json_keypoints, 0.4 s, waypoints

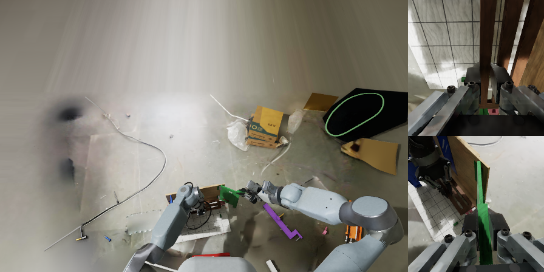R 482 -127 252, 29 65 -70, 92 -39 2, 12. L 444 33 71, 5 -26 -96, 98 20 -1, 12. Camera 41 14 1564, 50 2 -87, 1 -100 -2
{"right": {"points": [447.1, -205.5, 336.3, 467.3, -120.9, 252.1, 497.1, -133.5, 252.7]}, "left": {"points": [438.6, 64.6, 186.4, 460.0, 36.4, 70.7, 428.6, 30.0, 70.9]}}

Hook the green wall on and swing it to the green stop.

{"right": {"points": [441.6, -202.4, 335.2, 470.0, -121.0, 251.1, 488.1, -129.4, 251.6]}, "left": {"points": [440.7, 65.9, 187.4, 456.5, 36.2, 71.8, 436.9, 32.3, 71.9]}}
